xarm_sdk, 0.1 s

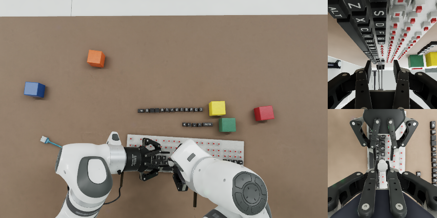R 365 -20 149, 3 35 -94, 100 -7 0, 15. L 370 3 69, -6 -83 -56, 100 -9 1, 41. Camera 457 4 867, 11 0 -99, -1 -100 0
right.set_servo_cartesian([365.4, -20.5, 148.7, 179.9, -20.6, 85.9])
right.set_gripper_position(143)
left.set_servo_cartesian([370.1, 3.2, 68.7, 178.8, 55.9, 84.1])
left.set_gripper_position(402)

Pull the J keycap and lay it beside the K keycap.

right.set_servo_cartesian([368.0, -19.0, 147.7, 179.8, -20.7, 85.9])
right.set_gripper_position(0)
left.set_servo_cartesian([369.5, -8.5, 78.8, 180.4, 54.8, 86.4])
left.set_gripper_position(407)
